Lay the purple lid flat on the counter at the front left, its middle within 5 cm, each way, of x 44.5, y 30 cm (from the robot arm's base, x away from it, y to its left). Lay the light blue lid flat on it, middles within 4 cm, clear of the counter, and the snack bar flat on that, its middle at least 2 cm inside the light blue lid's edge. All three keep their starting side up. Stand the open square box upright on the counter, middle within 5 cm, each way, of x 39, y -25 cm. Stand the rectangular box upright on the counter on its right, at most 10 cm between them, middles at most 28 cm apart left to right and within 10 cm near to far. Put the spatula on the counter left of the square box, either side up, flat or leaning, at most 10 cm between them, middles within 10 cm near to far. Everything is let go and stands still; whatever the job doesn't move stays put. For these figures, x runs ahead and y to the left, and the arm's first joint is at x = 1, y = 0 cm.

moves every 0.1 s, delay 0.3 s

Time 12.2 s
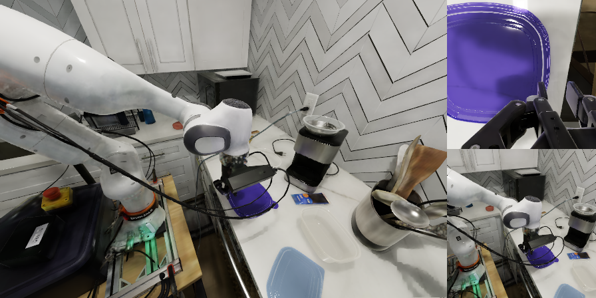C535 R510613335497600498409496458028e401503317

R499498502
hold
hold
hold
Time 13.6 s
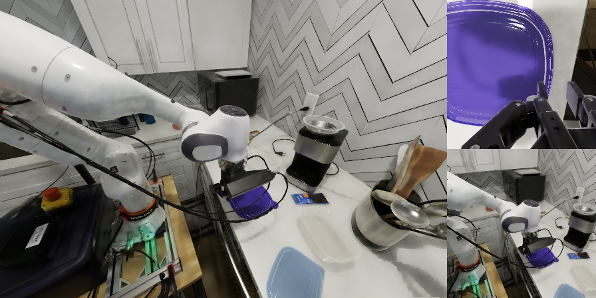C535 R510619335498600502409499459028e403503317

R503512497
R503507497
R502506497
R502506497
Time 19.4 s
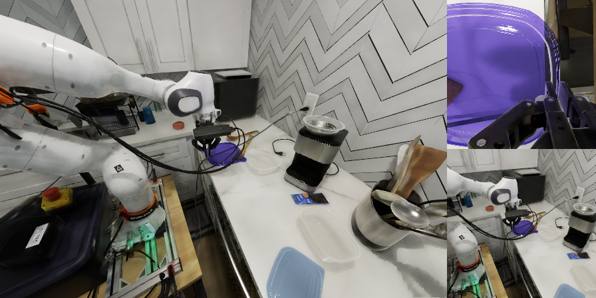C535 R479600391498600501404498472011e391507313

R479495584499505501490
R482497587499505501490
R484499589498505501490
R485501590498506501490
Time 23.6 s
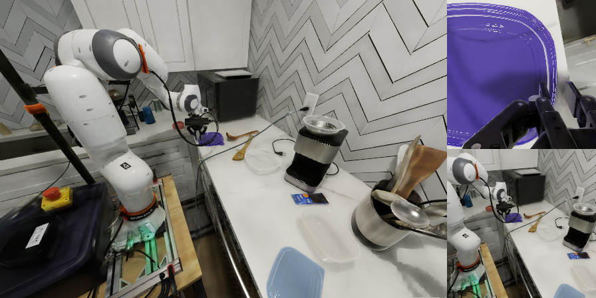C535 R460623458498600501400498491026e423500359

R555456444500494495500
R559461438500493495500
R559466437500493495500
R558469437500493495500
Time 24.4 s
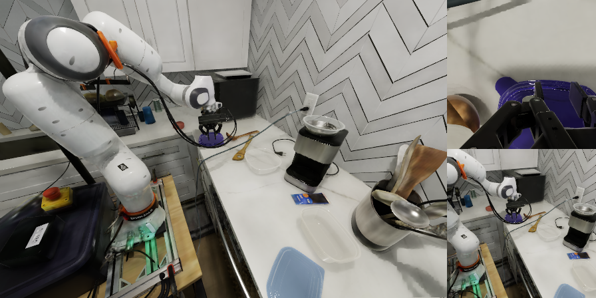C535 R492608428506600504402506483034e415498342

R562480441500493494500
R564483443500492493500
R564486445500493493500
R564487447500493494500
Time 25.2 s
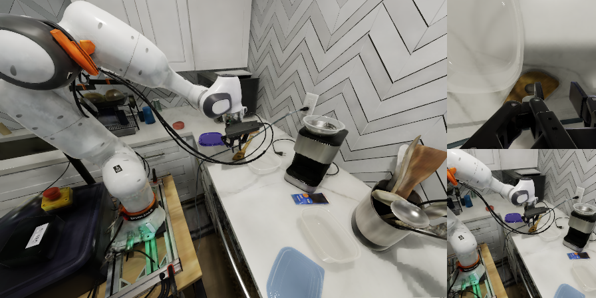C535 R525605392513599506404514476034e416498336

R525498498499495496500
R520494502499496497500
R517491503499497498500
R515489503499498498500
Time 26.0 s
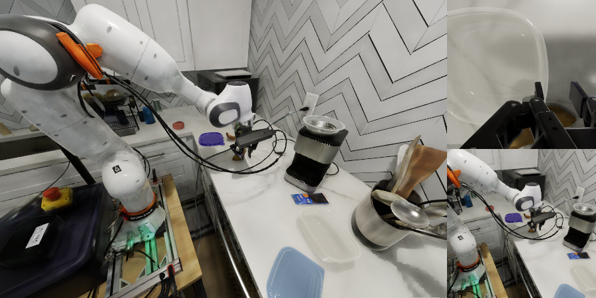C535 R532607387516598507406517472034e420498337

R504498501
hold
R497501500
R496500499
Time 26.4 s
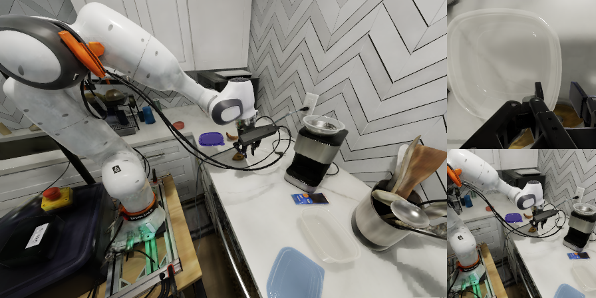C535 R535605387518598506406519471034e421498338

R496499499
R497498499
R498498499
R498498500
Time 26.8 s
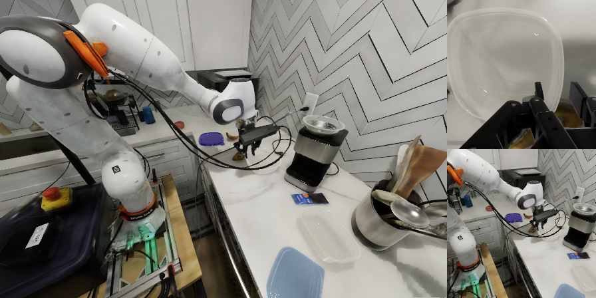C535 R535605387517598506406518470034e421498339

R498498500
R498499500
R498499500
R498504500
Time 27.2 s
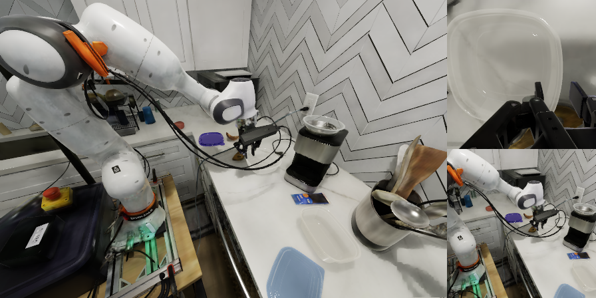C535 R535606387517598505406518470034e422498339

R498509500
R498519499
R498529499
R499534500
R502535500
R504529500
R505524500
R505516500
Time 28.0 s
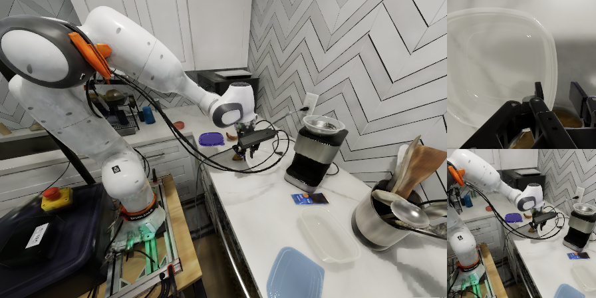C535 R533611387515599505406516471034e423498340

R505511500502500498500
R504508500502500497500
R504507500502499497500
R504507500501499497466
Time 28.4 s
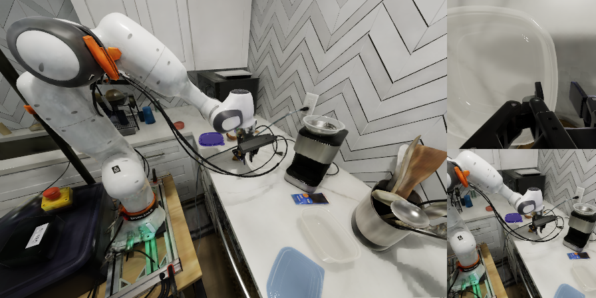C535 R533616387515599505406516471034e425499341

R503507500501500498466
R503507500501500498469
R502505500501500499479
R501503501501500499488
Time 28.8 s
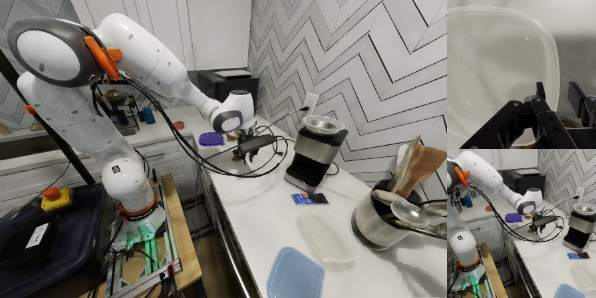C535 R534616387516598506406517471016e426499342

R499502501500500500492
R499498502500500501492
R498494502500500501492
R498481502
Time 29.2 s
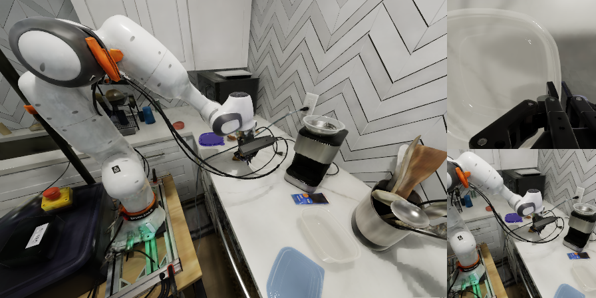C535 R535617387518598506406519471008e426499342

R498469502
R498463502
R497460501
R496468500
R496477500
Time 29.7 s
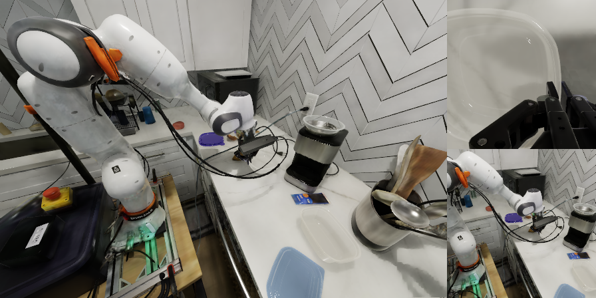C535 R535613387518598507406519471008e424498341

R496484500
R496488500
R496489500
R497489500
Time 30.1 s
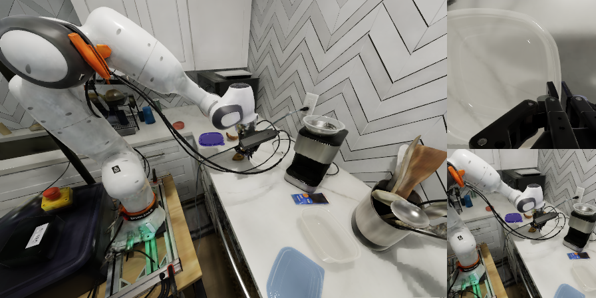C535 R535609387518598508406520471008e422498339

R497489500
R498491499
R499495499
hold
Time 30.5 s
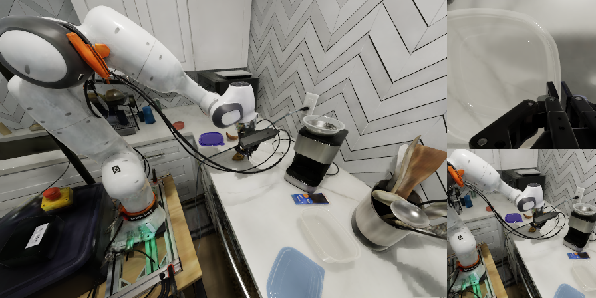C535 R535607387517598507406518470008e422498338

hold
R500503499
R500502500
R500502500
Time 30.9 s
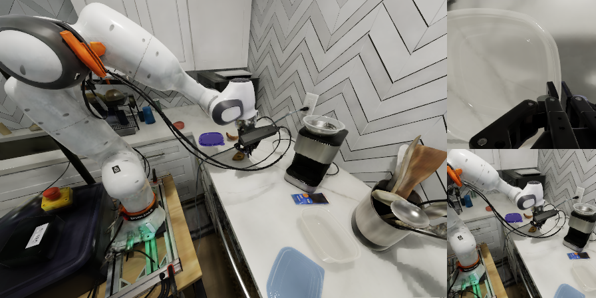C535 R535605387517598507406518470008e421498338

R500502500
R500502500
R500502500
R500502500
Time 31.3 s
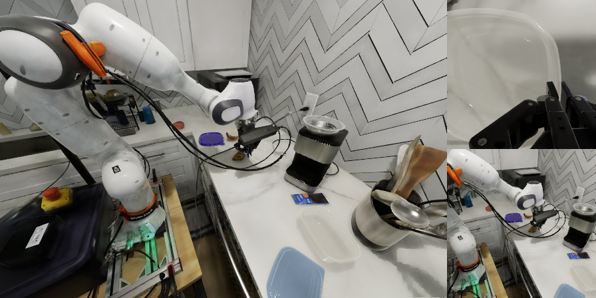C535 R534605387517598506406518471008e421498338

R500502500
R497500494
R493496489
R482494472500499500492
R471491456
R459490437501498499492
R451489426502497499492
R449491420503495499492
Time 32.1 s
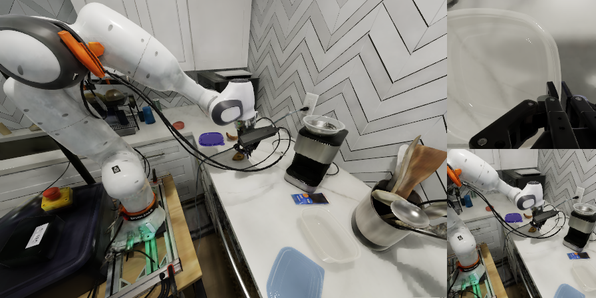C535 R533606383516599505406517471008e417499335

R451493419503495498492
R460496418503494498492
R468500418503494498492
R480504422503494498492
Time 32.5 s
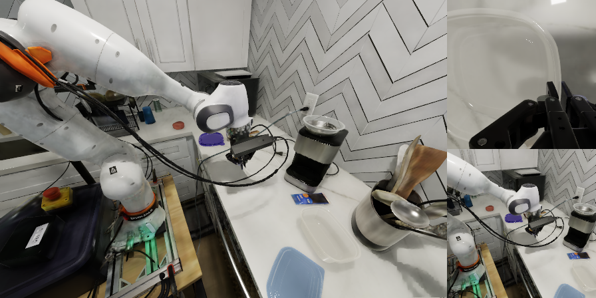C535 R520604356515599503406515471008e401501325

R489508426503494498492
R495515444503495498492
R499521459502495498492
R501526478501495498492
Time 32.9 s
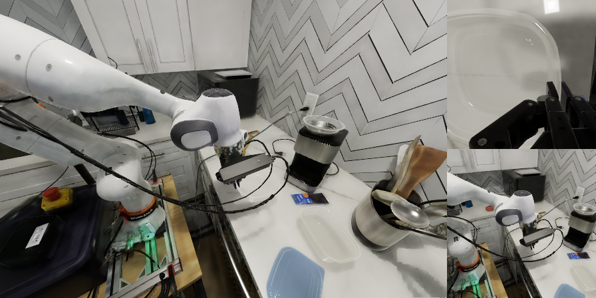C535 R515606332516599505406516469008e391505319

R504530490501496497492
R505527495500496498492
R506522497500497498492
R507513498500497497492
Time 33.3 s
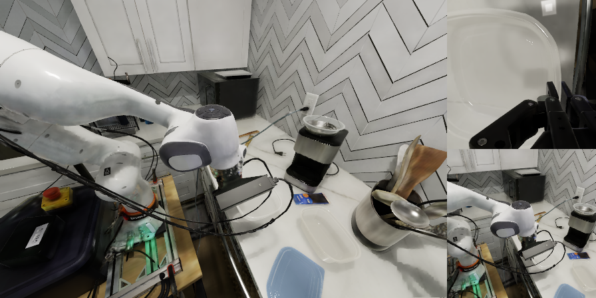C535 R513613325515599507407516468008e391505318

R507507498501497497492
R504505499501497498492
R503505499501497498492
R503505500501497498492
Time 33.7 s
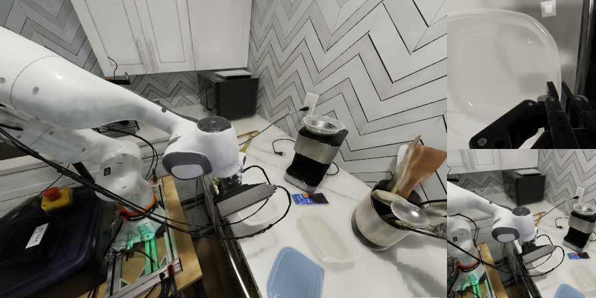C535 R514616324515599506407516468008e394504319

R503505500501497498492
R503504500501498498520
R502503501501498499520
R501502501500499500519
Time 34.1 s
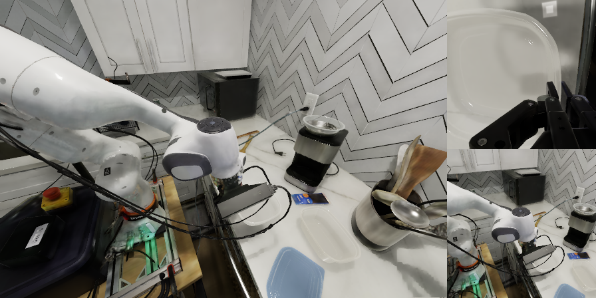C535 R514617324516598507407518466009e394504319

R502499501500500499510
R503497501
R502496500
R501497500
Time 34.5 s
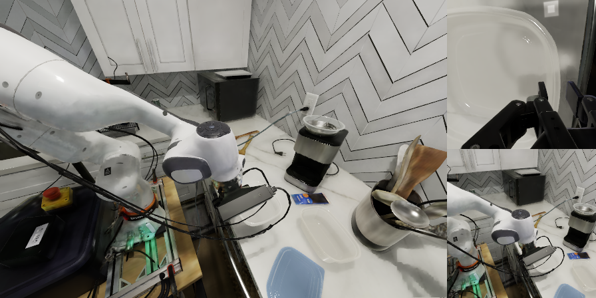C535 R514618324516598507408518465028e395504319

R500497500
R500497500
R500497500
R500497500
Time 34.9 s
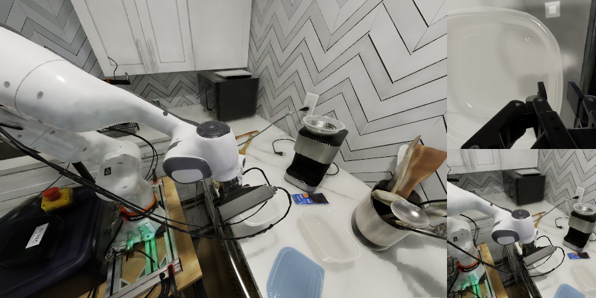C535 R515618324517598507408518465028e395504319

R500497500
R500497500
R500498500
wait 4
R497493499500504502500
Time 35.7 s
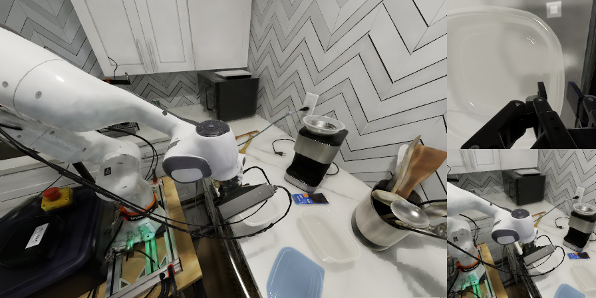C535 R515617324518598507408519466028e394504319

R496485499501507503500
R496476497501513504500
R497470494501517505500
R509469476501525506500
R521470460501531508500
R534479440501537510500
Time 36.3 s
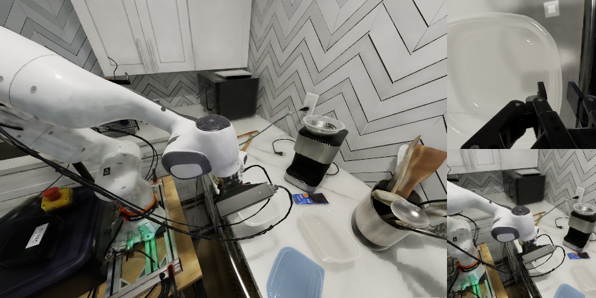C535 R515612324516598506405517475028e393504320

R544489427501541512500
R551504420500543514500
R554515418499543515500
R549525428498539515500
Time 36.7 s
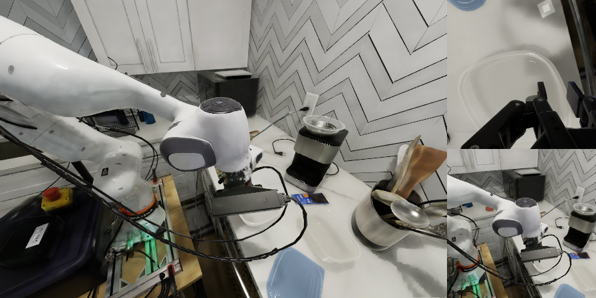C535 R522602308514599506402513515028e401502324

R544531438497534515500
R532532458497526513500
R521529473497520511500
R512520484497512508500
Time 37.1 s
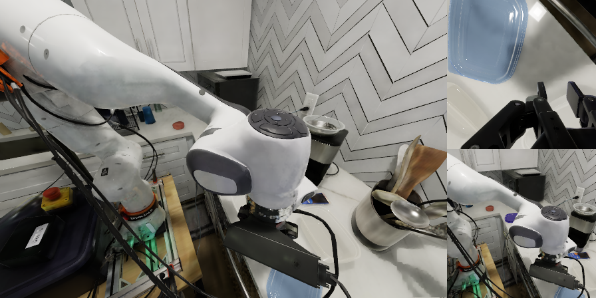C535 R533605291507600506413504549028e420500329

R506511490497507506500
R502503493498503504500
R501500495499502503500
R500500496
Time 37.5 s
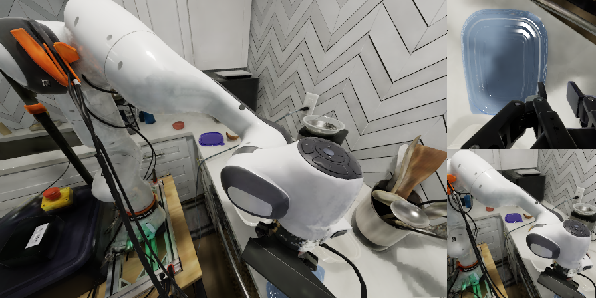C535 R538613285501600503421499562028e437501334

R499501496
R500502497
R501502498
R502502500
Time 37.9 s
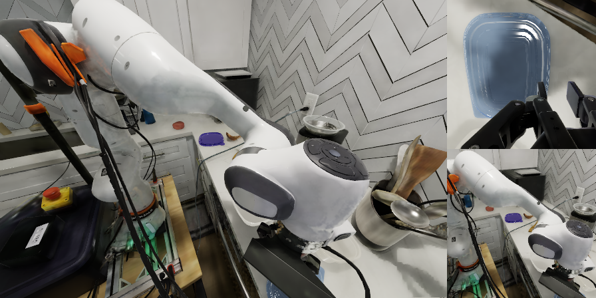C535 R538612284500600503422498563028e438502334

R502501501
hold
hold
hold
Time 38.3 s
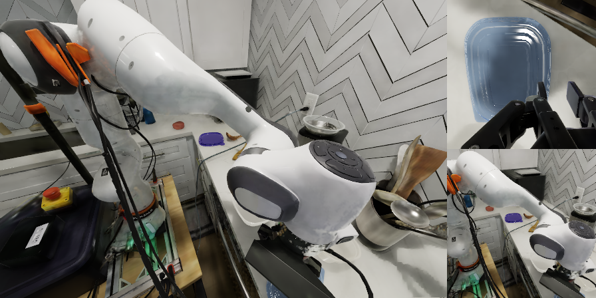C535 R538613284498600502422497563028e440502335

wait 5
R499505501
R500510502
R501520502
R501530501
R501534500
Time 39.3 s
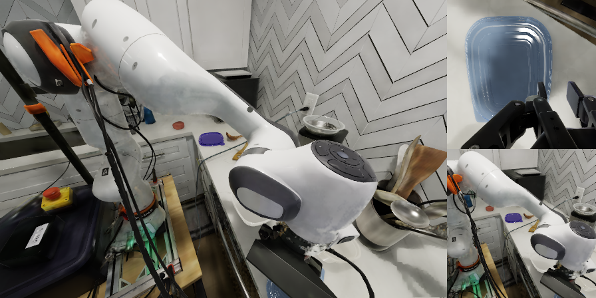C535 R539613284498600503423497564028e441502335

R502535498498497499500
R502529497498497498500
R502523496498497498500
R502516496499497498500
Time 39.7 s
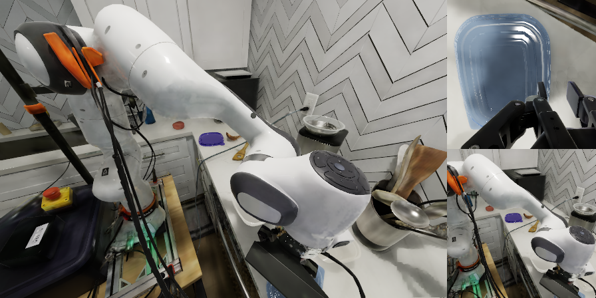C535 R538619285497600504424495565028e444503336

R502511496499497497500
R502508496499497497500
R502506496499497497500
R501506496499497497500
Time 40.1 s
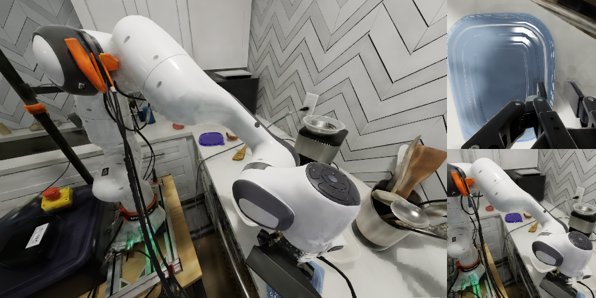C535 R539623285496600504424495565028e447504337

R501506496499497497500
R500506496499498498471
R499505498499499499471
R497505500500499500475
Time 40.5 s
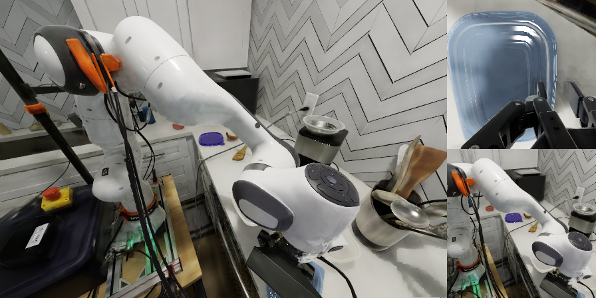C535 R539624285498600503423497563027e447504337

R496505501500500501485
R496504502500500501490
R496504502500500501490
R496504502500500501490
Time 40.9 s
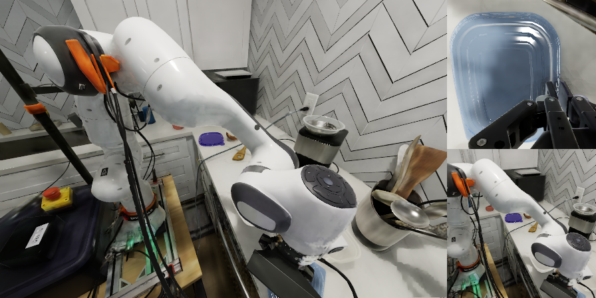C535 R540624284499600502422498563009e447504337

R496504502
R496501502
R496498501
R491493501
R486488500
R485478500
R485468500
R489464501
R490465502
R491473502
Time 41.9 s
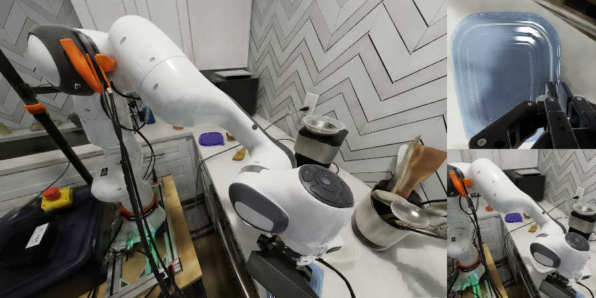C535 R538621283499600502421498561009e444503336

R492480501500503502490
R492486500500503502490
R492489500500503503490
R492490500500503503490
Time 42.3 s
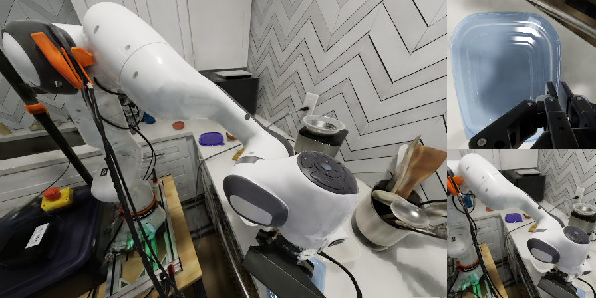C535 R538616284501600502421499561009e440502335

R493490499500503503490
R495489499500503502490
R498491500
R501493500
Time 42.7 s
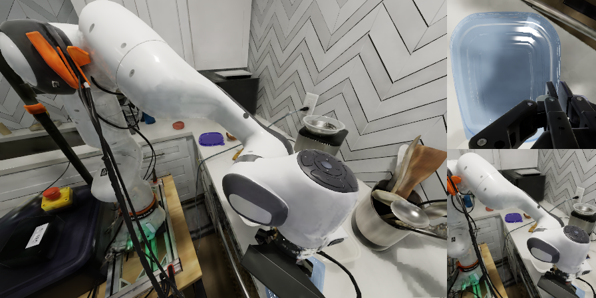C535 R536616284499600502421498561009e439502334

R503496501
R503499501
R503501500
R502502499
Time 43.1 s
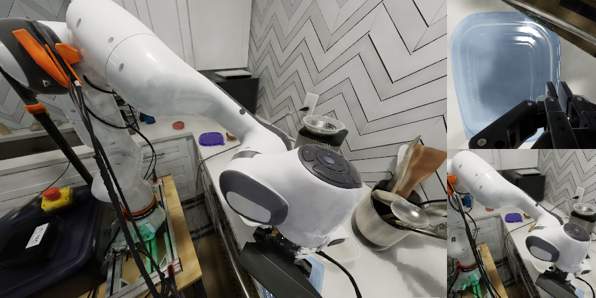C535 R535613284499600503423497563009e437501334

R501502498
R501502497
R501502497
R501502498
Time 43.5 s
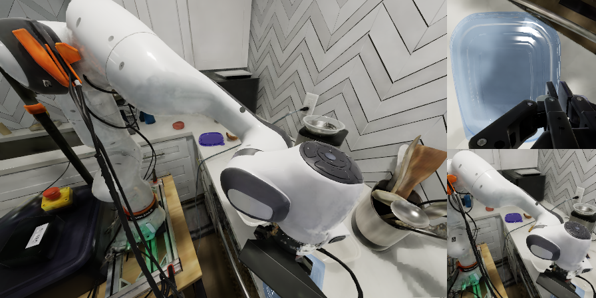C535 R535613284499600503423497563009e437501334

R501502498
R501502499
hold
hold
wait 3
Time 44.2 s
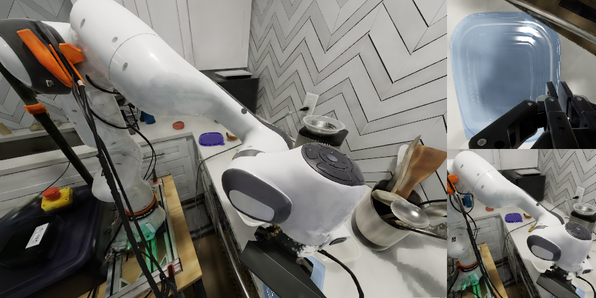C535 R536614284498600502423497563009e437501334

R500492502500501499491
R499485503500502499491
R494471519500505499491
R488459536500508500491
R481457561501509499491
R475459578502510498491
R468469589502509497491
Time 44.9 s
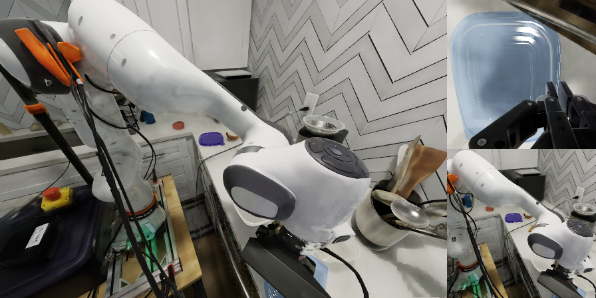C535 R535608287496600500426497567009e432500333

R462479593502509497491
R460486593502509497491
R459489592502509497491
R459490590501509497491
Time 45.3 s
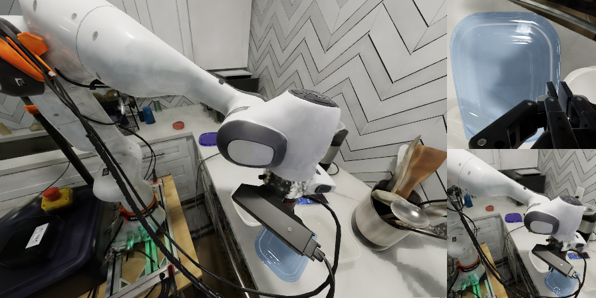C535 R531598311497600501432497573009e419499331

R460491588501510498491
R460492586500510498491
R461493586500510498491
R462495587501510498491
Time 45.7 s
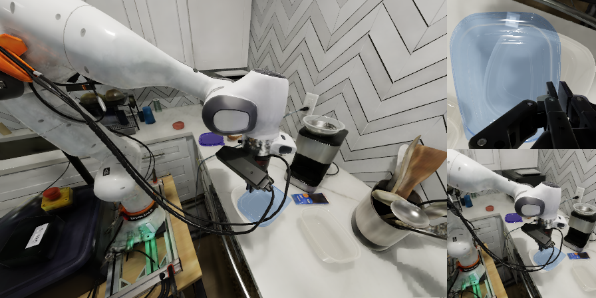C535 R523595335498600502438497578009e408499330

R462497587502511499491
R462499586502511499491
R463500585502511500491
R464502585502511500491
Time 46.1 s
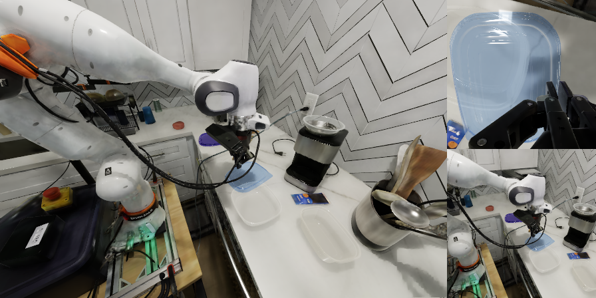C535 R514593364499600501446499584009e402500331

R465503584502511500491
R467506584501511500491
R470508585501511500491
R475510588501511500491
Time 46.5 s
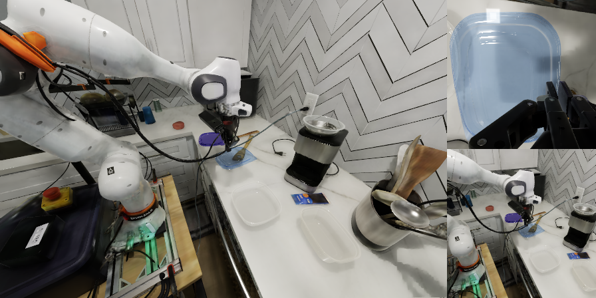C535 R503592390500600501454499589009e401500333

R478511590502511500491
R479513591502511500491
R479514592502511501491
R479515592502511501491
